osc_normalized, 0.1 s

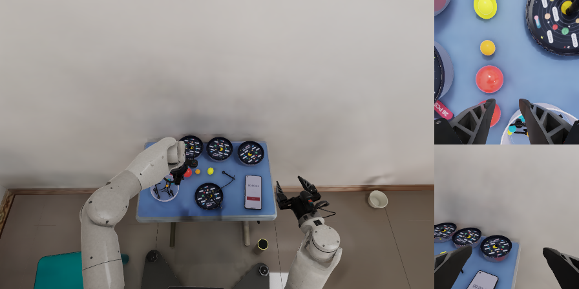R 453 -302 245, 93 27 -27, 28 -96 1, 82. L 553 113 67, 8 -7 -99, -100 -4 -8, 29. Camera 59 -31 1197, 50 -1 -87, 2 -100 2

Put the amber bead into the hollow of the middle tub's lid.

[0.000, 0.000, 0.000, 0.000, 0.000, 0.000, -1.00, -0.027, 0.060, -0.001, 0.027, 0.020, -0.054, 0.34]
